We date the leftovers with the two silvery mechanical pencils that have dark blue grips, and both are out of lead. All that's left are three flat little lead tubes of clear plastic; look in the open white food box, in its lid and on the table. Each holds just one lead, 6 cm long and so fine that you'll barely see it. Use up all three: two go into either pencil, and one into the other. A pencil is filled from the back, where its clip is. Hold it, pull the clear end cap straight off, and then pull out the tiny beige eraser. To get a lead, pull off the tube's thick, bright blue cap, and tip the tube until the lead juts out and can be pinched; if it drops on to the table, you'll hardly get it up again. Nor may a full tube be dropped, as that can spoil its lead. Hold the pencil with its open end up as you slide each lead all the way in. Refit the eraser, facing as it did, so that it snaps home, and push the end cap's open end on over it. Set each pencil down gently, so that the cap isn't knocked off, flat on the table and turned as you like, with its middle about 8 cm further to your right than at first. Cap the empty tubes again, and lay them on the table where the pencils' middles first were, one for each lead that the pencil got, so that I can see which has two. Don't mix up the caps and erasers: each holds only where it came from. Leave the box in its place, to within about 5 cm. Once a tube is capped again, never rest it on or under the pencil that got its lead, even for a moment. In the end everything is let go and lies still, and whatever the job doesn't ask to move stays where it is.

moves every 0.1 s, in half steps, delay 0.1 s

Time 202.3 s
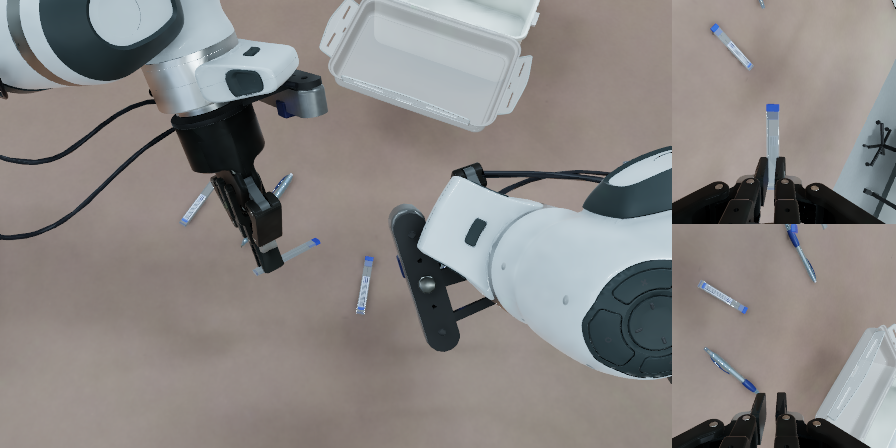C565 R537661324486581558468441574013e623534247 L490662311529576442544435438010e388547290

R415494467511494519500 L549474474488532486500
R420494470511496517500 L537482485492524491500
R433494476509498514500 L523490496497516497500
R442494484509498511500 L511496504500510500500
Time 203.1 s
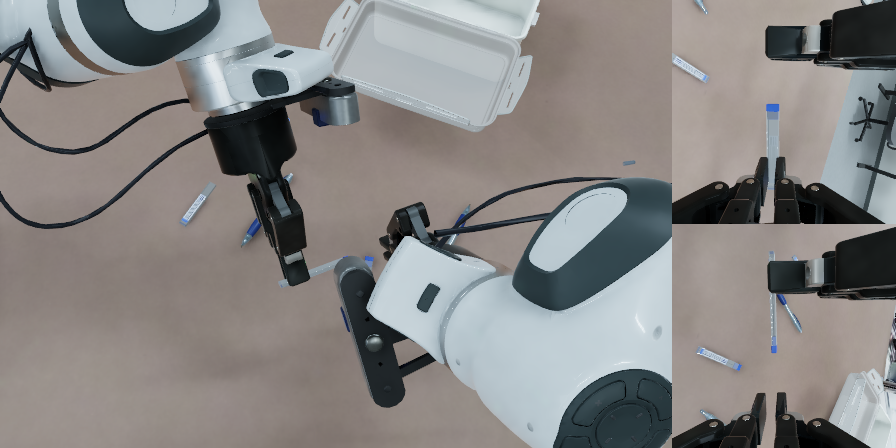C565 R520660316473574562473433569013e619535251 L497658306527570434529428436010e390551296

R469492495507500505500 L505500503
R469492495507502505500 L504502502
R469492495505502503500
R475494498505502503500
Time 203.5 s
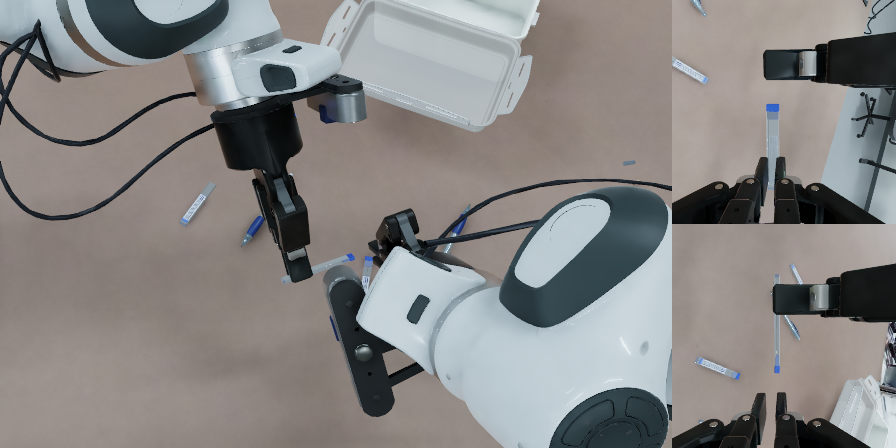C565 R518660314471573563473431567013e618536252 L498658307525570433528429436010e391552297

R480494498 L497502503
R486496502
R488496502
R488494502
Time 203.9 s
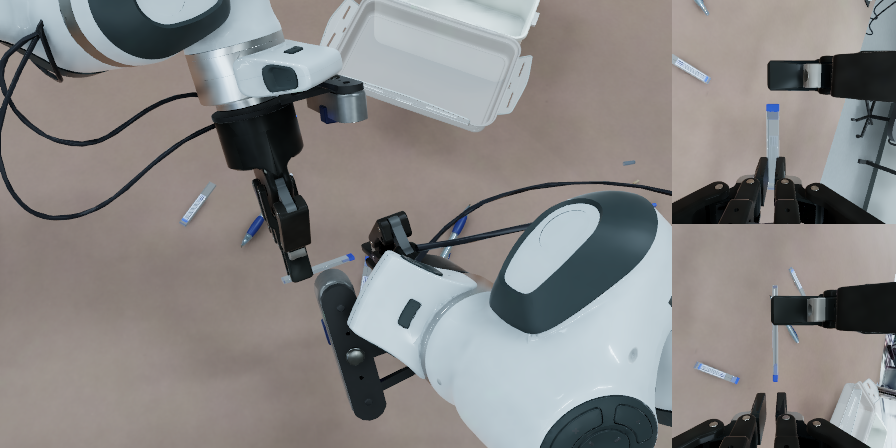C565 R516660314471572563473431567013e617536253 L498659307525570433529429436010e391553297

R488494502
R490494501
R493496501
R497500500
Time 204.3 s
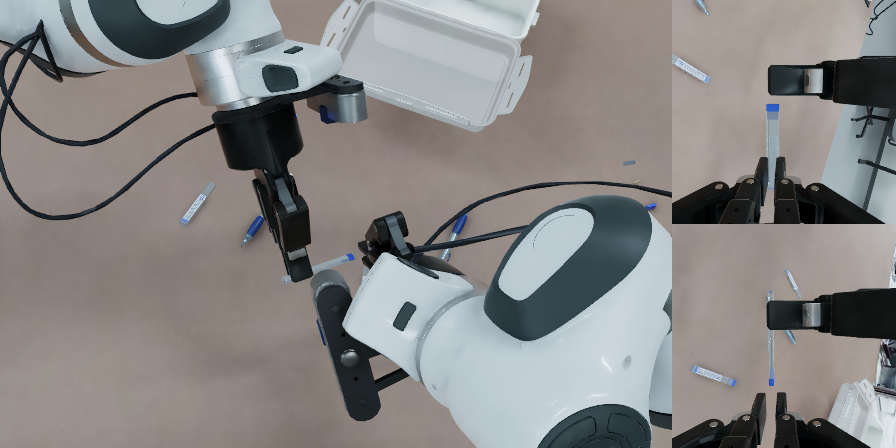C565 R515659314471571564475430566013e617536253 L498659307525570433529429436010e391553297

hold
hold
hold
hold
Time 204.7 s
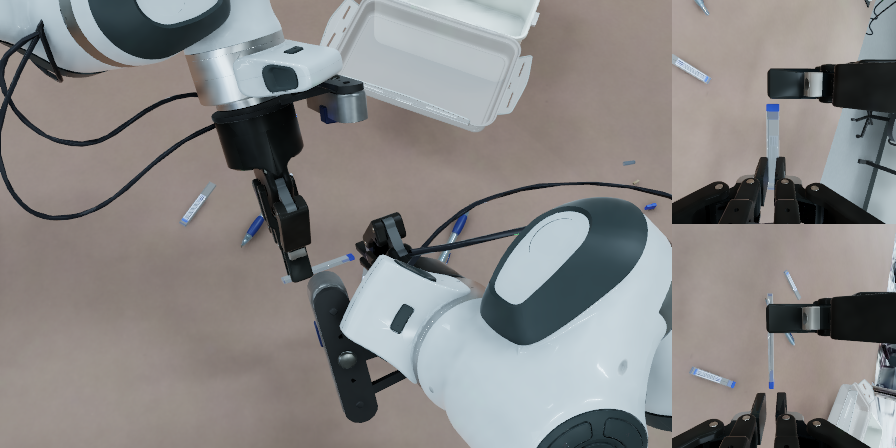C565 R514659314471571564475429566013e616536253 L498659307525570433529429436010e391553297

R497498500
R490500498
R485500494497500500500
R482500491
R486502493
R493502495
R499502496
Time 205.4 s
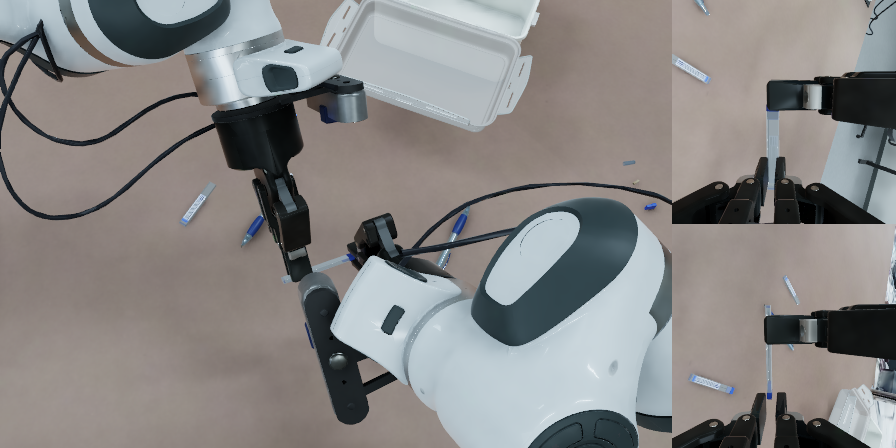C565 R512659314470571564475429566013e616536254 L498658307525570433529429436010e391553297

hold
hold
hold
hold
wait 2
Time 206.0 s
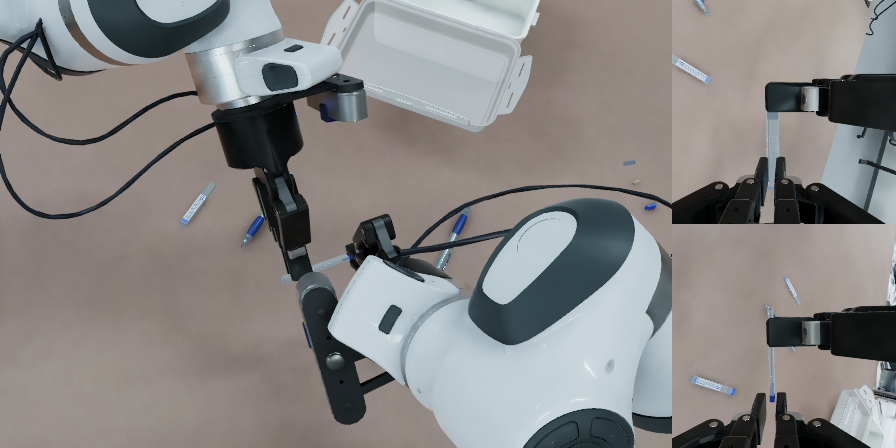C565 R512659313470571564475430567013e615536254 L498658307525570433529429436010e391553297

hold
hold
hold
hold
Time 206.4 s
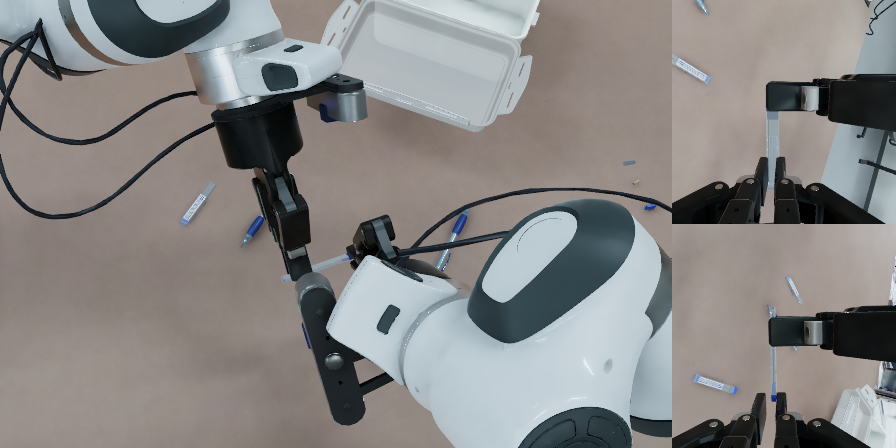C565 R512660313471572563475430567013e615536254 L497658307525570433529429436010e391553297

R500496500
hold
hold
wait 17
R503500500502500499490
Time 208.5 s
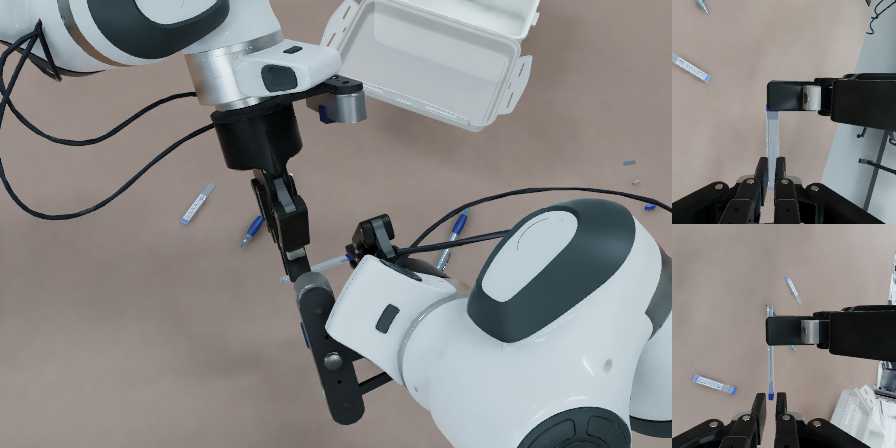C565 R512659313471572564475430567013e615536254 L497658307524570433529429436010e391552296

R503500500502500499490
R502502499500500500490
hold
hold
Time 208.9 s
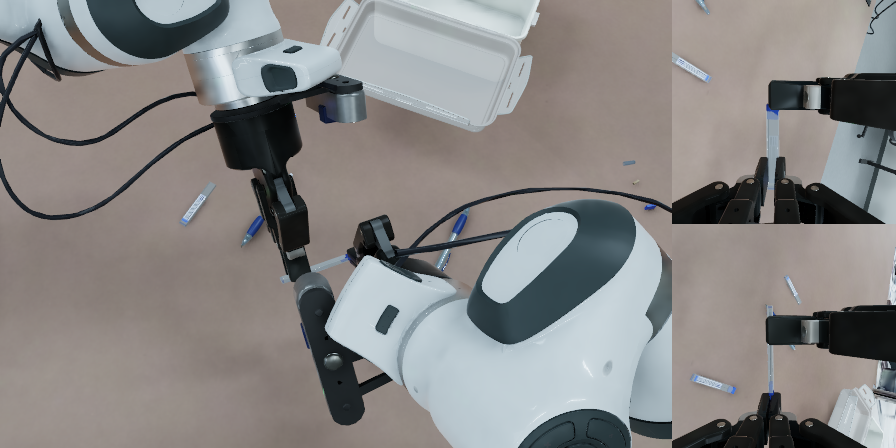C565 R512659313471571564475430567004e616536254 L497658307524571433529429436010e391552296

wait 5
R511502504
R519502507
R521502506
R525500508
R525500508
R525498508
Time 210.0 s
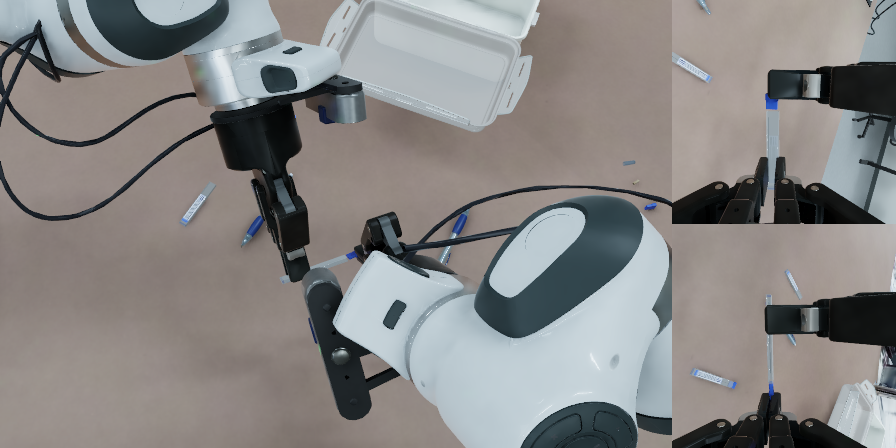C565 R514660314472572564475430567004e616536254 L497659307524571434529429436010e391552296

R525498508
R523498509
R523496509
R516496507
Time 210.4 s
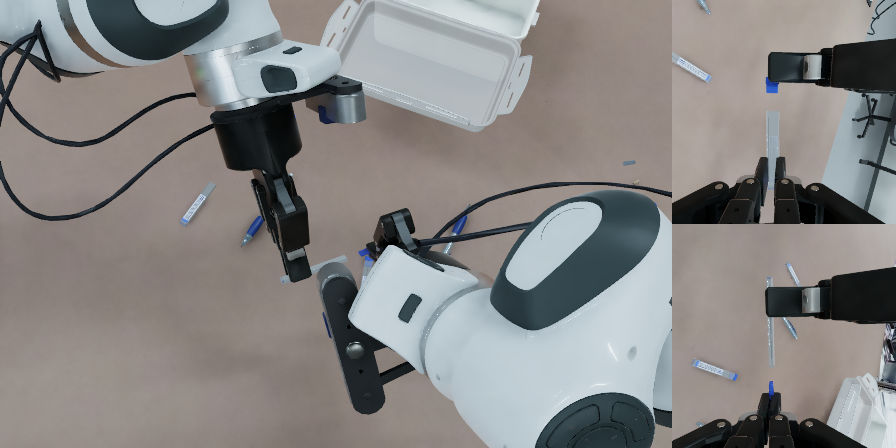C565 R517660315473572564475431568004e617536252 L497659307524571434529429436010e391552296

R511496504
R507496502
R503496500
hold
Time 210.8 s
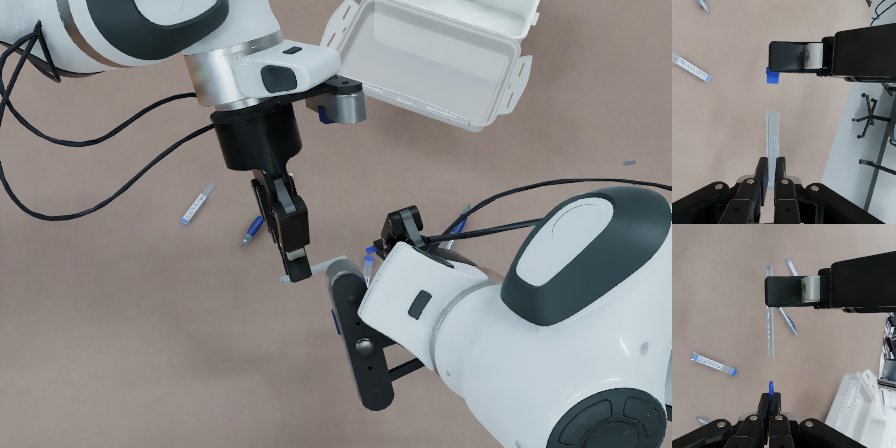C565 R519660316473572564475431568004e618535252 L497659307525571434529429436010e391552296

hold
hold
hold
hold
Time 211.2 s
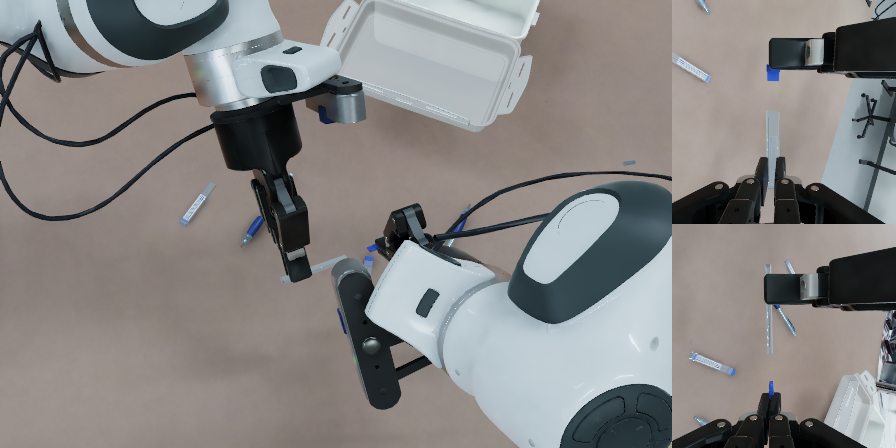C565 R519659316471572564475430567004e619535251 L497659307525571434529429436010e391552296

hold
hold
hold
hold
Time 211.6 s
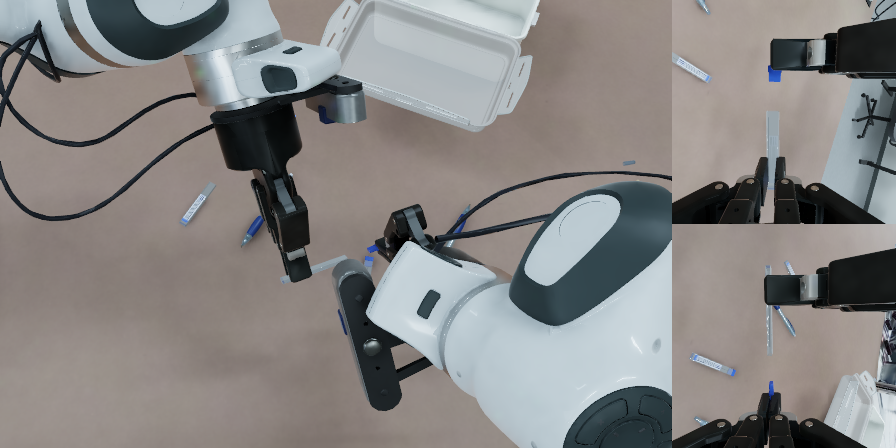C565 R519659316471572563475430567004e619535251 L497659307525571434529429436010e391552296

hold
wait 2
R526502515498502494497
R549504527493506488497
R575506539489508481497
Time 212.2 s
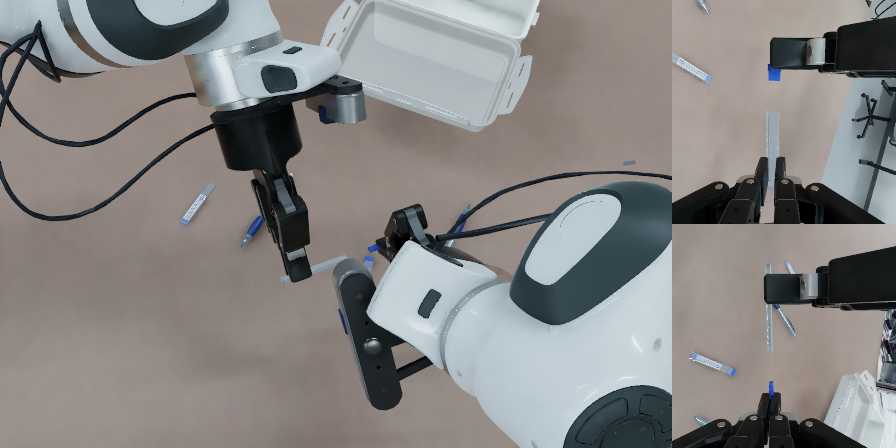C565 R520659317472572564475430567004e619535251 L497659307525571434529429436010e391552296

R589504543484508477497
R594502544484508477497
R573500530489504483497
R574502529489504483497
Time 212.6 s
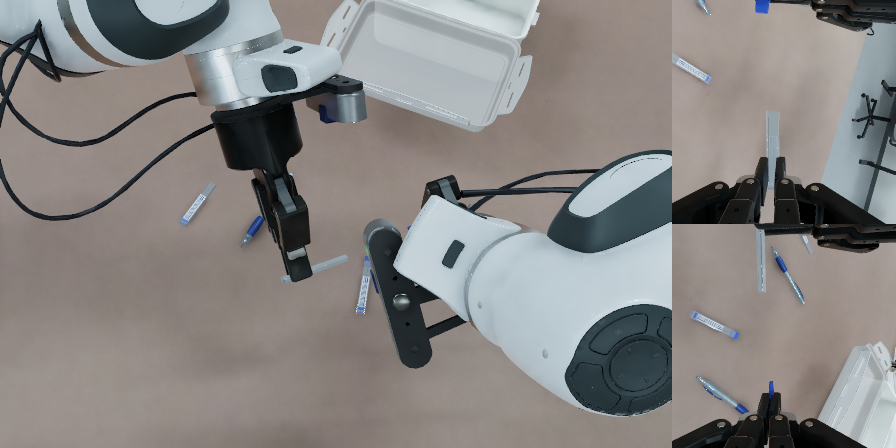C565 R532660323482578560471437573004e622535249 L497658307525571434529429436010e391552296

R577506529485506482497
R588508536482508479497
R570506530486506483497
R575508531486504483497
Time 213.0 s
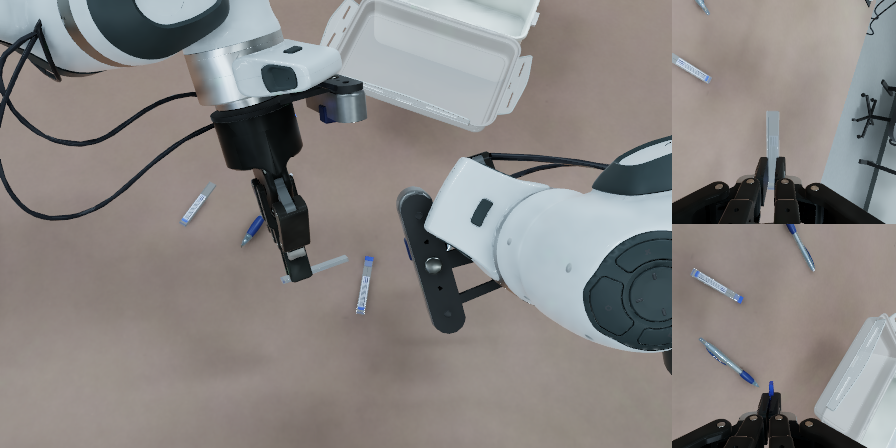C565 R542660328490582556469444577004e625534247 L497658307525570433529429436010e391552296

R583512527485506482497
R594514531482506481497
R577510524484506484497
R581512521483506486497
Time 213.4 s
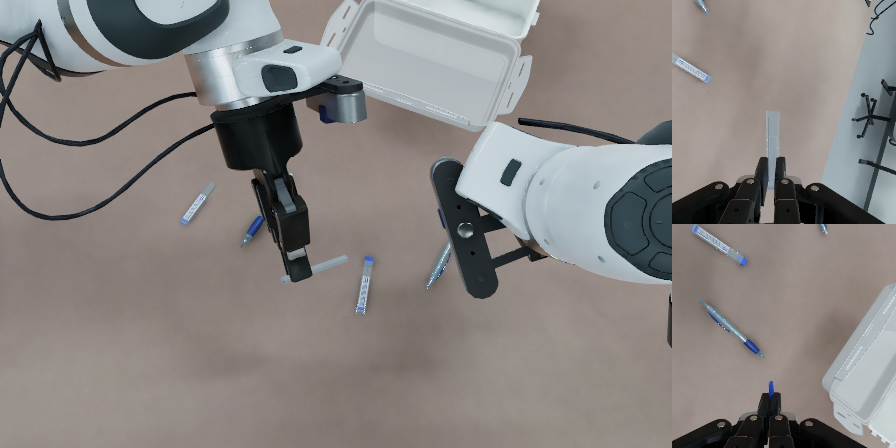C565 R553662333498586550468452582004e627534247 L497658307525570433529429436010e391552296

R585516517481506487497
R596520518478506487497
R580516514483504489497
R581520510481504493497
